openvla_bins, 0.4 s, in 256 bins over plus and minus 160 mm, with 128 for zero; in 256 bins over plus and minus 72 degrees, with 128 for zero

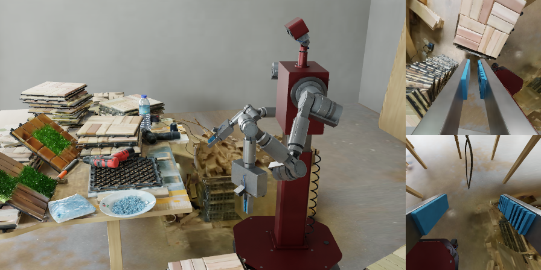R 42 47 2557, -72 65 24, 2 -33 94, 74. L 159 262 1563, 1 94 34, -53 -29 80, 11. Base. Camera 868, 0 -94 -34

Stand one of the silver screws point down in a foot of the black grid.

128 128 128 128 128 128 255 128 128 128 128 128 128 36 144 126 124
